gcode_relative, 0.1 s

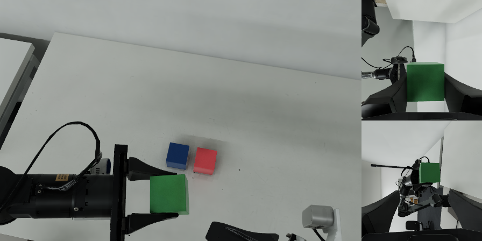R 161 -67 347, 27 94 -21, 5 -23 -97, 88. L 203 19 316, 23 -94 -24, 97 23 2, 48. Camera 135 -16 750, 40 8 -91, 20 -98 0

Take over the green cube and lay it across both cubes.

T1 G91 G1 X0.0 Y0.3 Z0.3 A0.0 B0.0 C0.0 S88.6
T2 G91 G1 X0.1 Y-0.2 Z-1.0 A0.2 B-0.1 C-0.2 S4.8
